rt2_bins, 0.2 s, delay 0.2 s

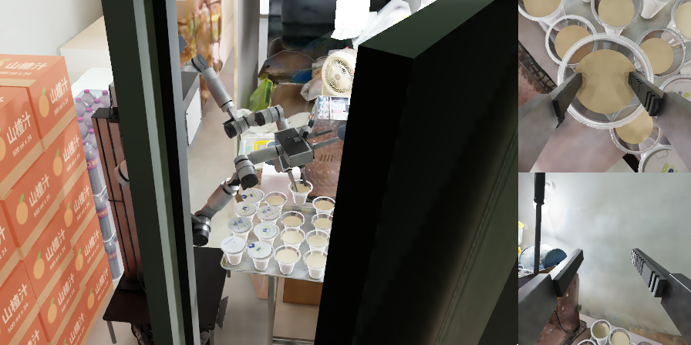R 588 -161 478, 92 37 15, 37 -93 -1, 52. L 497 -13 158, 32 -26 -91, -65 -76 -1, 51. Camera 493 -1561 1277, -8 82 -56, 99 10 0

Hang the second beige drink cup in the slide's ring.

0 128 128 128 128 128 128 111 116 147 160 128 128 138 107
